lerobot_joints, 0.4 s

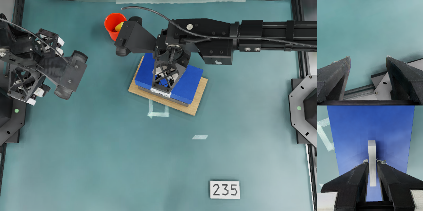R joints -9 17 0 -1 71 11, 74 -31 114, 1 2 -100, 94 -35 0, 8. L joints 13 -25 40 0 74 33, 48 247 153, 0 -1 -100, -94 35 0, 39. Camera -149 -7 769, 21 1 -98, 0 -100 -1
{"right_j1.pos": -8.8, "right_j2.pos": 17.2, "right_j3.pos": 0.1, "right_j4.pos": -1.4, "right_j5.pos": 71.0, "right_j6.pos": 11.5, "right_grip.pos": 12, "left_j1.pos": 12.7, "left_j2.pos": -25.2, "left_j3.pos": 40.4, "left_j4.pos": 0.0, "left_j5.pos": 73.6, "left_j6.pos": 33.1, "left_grip.pos": 60}

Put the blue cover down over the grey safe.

{"right_j1.pos": -8.7, "right_j2.pos": 18.8, "right_j3.pos": -0.1, "right_j4.pos": -1.5, "right_j5.pos": 70.6, "right_j6.pos": 11.6, "right_grip.pos": 1, "left_j1.pos": 12.7, "left_j2.pos": -25.2, "left_j3.pos": 40.4, "left_j4.pos": 0.0, "left_j5.pos": 73.6, "left_j6.pos": 33.1, "left_grip.pos": 61}
